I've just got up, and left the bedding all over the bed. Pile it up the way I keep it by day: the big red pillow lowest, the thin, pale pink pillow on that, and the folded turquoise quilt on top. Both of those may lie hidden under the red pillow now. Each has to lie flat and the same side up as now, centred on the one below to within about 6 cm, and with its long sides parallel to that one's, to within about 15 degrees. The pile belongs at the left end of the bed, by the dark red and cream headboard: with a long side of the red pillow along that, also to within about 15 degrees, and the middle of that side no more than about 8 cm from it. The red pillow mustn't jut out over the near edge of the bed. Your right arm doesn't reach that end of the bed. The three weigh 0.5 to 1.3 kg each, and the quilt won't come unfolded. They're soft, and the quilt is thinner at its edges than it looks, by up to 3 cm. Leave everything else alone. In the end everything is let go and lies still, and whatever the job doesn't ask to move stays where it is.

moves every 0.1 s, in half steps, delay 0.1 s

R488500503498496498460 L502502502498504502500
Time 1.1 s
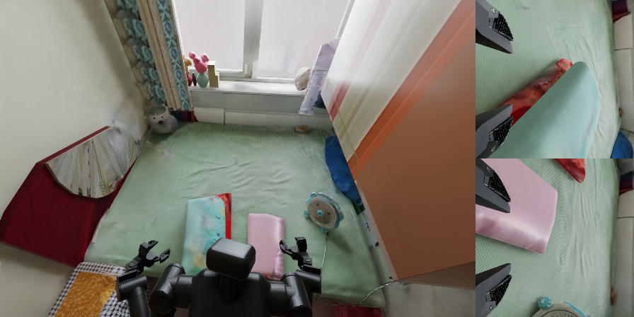C550 R587822354484559579598501519082e568771225 L392820343536560572589501455083e418765229

R476500505498492498460 L506504506498506504500
R451498514494484494460e552490506 L513508511494514508500e452480500
R435500517492478492460e569490517 L517510515492520510500e436474507
R421498518492474490460 L519512513490524510500
R419502518490474492461 L519514511490522510500
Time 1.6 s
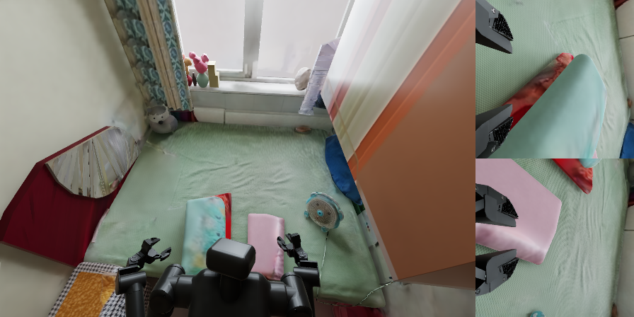C550 R577822356479564574595497530034e577770228 L394821345539564566584504446083e410762230

R425498520492476492472 L517510513492520510500
R429496519494476492487 L519510517492522510500
R425498518492476492500 L519512517492522510500
R427498519492476492500 L517508517493520512500
R425496520492476492500 L517510515493520512500
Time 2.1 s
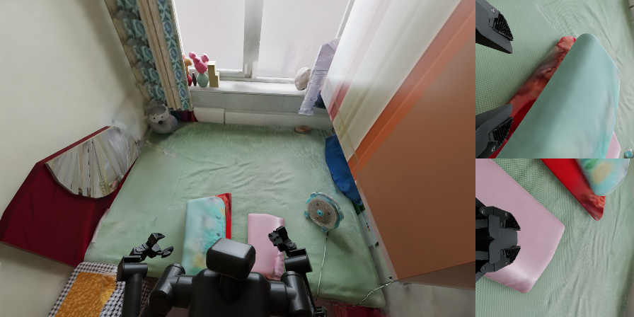C550 R560823360470572563587494549000e585771240 L398824349544573553572507431083e400760236

R425498520492476490500 L519508517492522510500
R429498517492476490500 L517508517492522510500
R429498517492476492500 L517508519492522510500
R429500519492476490500 L517510517492522510500
R431500519492476490500 L517510517492520510500
